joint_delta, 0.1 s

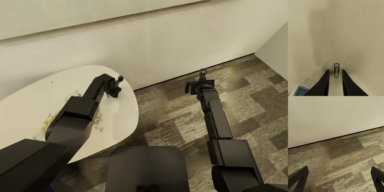R joints -5 9 -1 -85 1 1 35, 602 -280 136, 82 -10 -56, -1 -99 16, 99. L joints 30 -10 -14 45 7 -28 -71, 585 220 12, 0 -1 -100, -53 -85 1, 20. Torso joints 80. Base. Camera 220 26 659, 49 0 -87, 0 -100 0

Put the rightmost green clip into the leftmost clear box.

L506500497491497499511501 B500500500
